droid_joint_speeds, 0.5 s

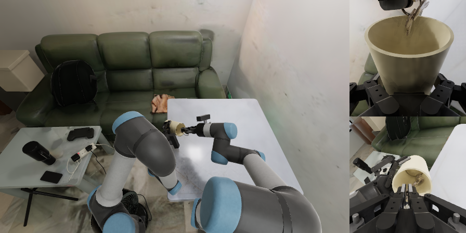R joints -197 -95 139 -154 -37 -30, 469 -48 487, 43 70 -57, 53 -70 -48, 4. L joints -227 -53 138 -246 -63 56, 538 23 417, 90 -32 -29, -39 -31 -87, 80. Camera -43 27 1259, 62 -2 -78, -4 -100 0

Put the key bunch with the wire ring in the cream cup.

[0.07, 0.13, -0.04, -0.17, -0.03, 0.11, 0.98, 0.00, 0.00, 0.00, 0.00, 0.00, 0.00, 0.53]
